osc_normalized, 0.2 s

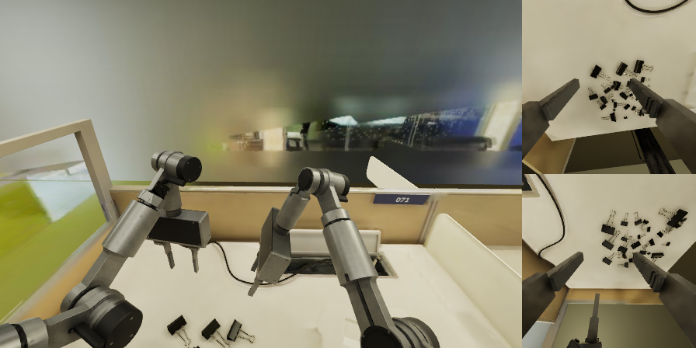R 544 27 240, 2 38 -93, -100 4 -1, 65. L 589 219 235, -1 0 -100, -18 -98 0, 66. Base. Head 0 24. Camera 134 -1 725, 91 2 -42, 1 -100 -1

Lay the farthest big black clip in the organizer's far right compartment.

[0.000, 0.000, 0.000, 0.000, 0.000, 0.000, -0.41, 0.000, 0.000, 0.000, 0.000, 0.000, 0.000, -0.41, 0.059, 0.009, 0.000, 0.000, 0.000]
